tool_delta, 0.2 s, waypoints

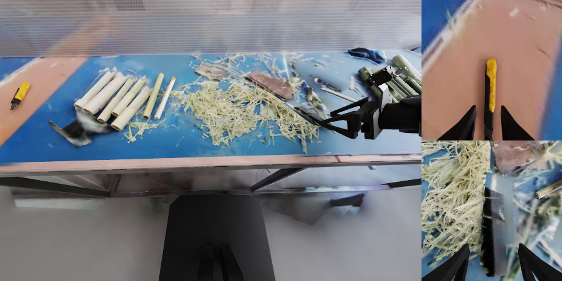R 350 269 230, -40 73 56, 80 -2 59, 55. L -716 217 347, -29 73 62, 91 0 42, 28. Base. Camera 305, -1 86 50, 100 1 0

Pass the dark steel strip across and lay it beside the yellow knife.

R496497504501500500501 L500500500500500500501 B500500500
